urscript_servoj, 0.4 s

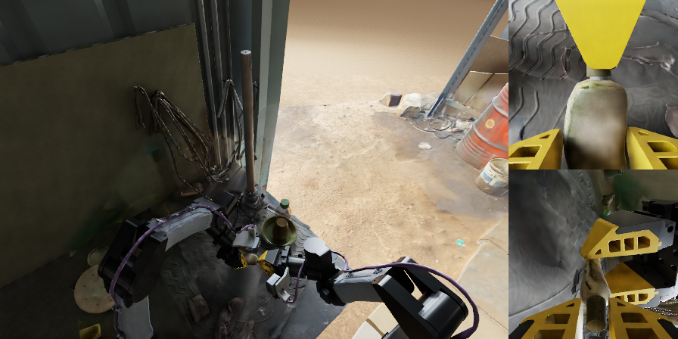R joints 37 95 27 46 -37 -90, 245 0 96, 22 93 -30, 31 23 92, 13. L joints -28 108 73 -51 41 73, 264 52 80, -25 -61 -76, -96 24 12, 38. Camera -95 25 867, 69 2 -73, 4 -100 2
servoj([0.6452, 1.6645, 0.4692, 0.8067, -0.6486, -1.5697]) # right
rq_move(220) # right
servoj([-0.4805, 1.8830, 1.2787, -0.8846, 0.7092, 1.2666]) # left
rq_move(151) # left

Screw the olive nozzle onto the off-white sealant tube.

servoj([0.6667, 1.7179, 0.5065, 0.8295, -0.6298, -1.5291]) # right
rq_move(255) # right
servoj([-0.4792, 1.8823, 1.2790, -0.8842, 0.7127, 1.2707]) # left
rq_move(255) # left
